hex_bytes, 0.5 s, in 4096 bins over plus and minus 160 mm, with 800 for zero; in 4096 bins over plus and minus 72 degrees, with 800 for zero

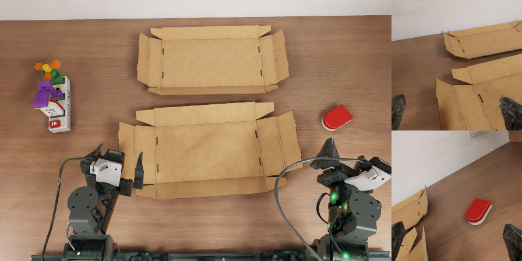R 342 725 217, 27 19 94, 86 40 -32, 94. L -192 741 221, 16 30 94, 97 11 -20, 94. Camera 886, -1 94 35, 100 1 0

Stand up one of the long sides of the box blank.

71D6A27169A15F55A80007F9B4062B6EE68DABD000
